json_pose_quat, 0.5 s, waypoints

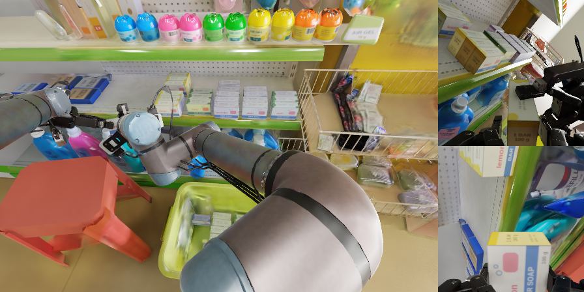R 549 387 616, 56 63 -54, -56 -19 -80, 65. L 541 425 626, 16 -90 -40, -71 -39 59, 48. Camera 74 -20 1093, 64 10 -76, 10 -99 -5
{"right": {"position": [0.549, 0.387, 0.616], "rotation": [0.468, -0.765, 0.430, -0.101], "gripper": 0.065}, "left": {"position": [0.541, 0.425, 0.626], "rotation": [0.476, 0.786, -0.283, 0.274], "gripper": 0.048}}

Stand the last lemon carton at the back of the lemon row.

{"right": {"gripper": 0.025}, "left": {"position": [0.541, 0.423, 0.626], "rotation": [0.477, 0.786, -0.283, 0.274], "gripper": 0.044}}
